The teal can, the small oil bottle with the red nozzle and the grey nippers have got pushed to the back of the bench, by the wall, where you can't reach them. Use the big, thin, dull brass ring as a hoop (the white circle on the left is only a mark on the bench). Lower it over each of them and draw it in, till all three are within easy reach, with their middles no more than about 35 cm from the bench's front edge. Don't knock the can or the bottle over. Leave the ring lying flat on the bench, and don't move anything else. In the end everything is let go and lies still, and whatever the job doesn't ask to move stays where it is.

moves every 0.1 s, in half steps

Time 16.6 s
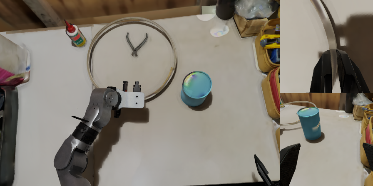C574 R562664256464523590593501536083e549670187 L470703298536592516494520402007e435658249

L491494509
L493494509
L494494506
L496496506
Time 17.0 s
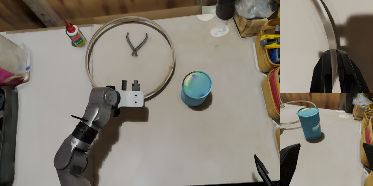C574 R562664256464523590593501536083e549670187 L469703299535592517495520402007e435657249

L498496502
hold
hold
hold
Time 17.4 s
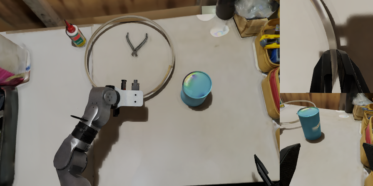C574 R562664256464523590593501536083e549670187 L469703299535592517496520402007e435657249

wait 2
L500518500
L500536500496500500494
L498542500490500499494
L498538496486502499494
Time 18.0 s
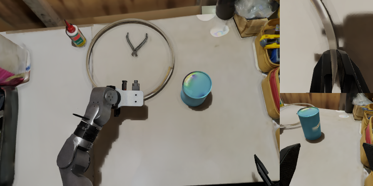C574 R562664256464523590593501536083e549670187 L469707299536592515496517402007e436659249

L499522482490504501494
L500512466494504500494
L501504454498506498494
L502502450498506498494
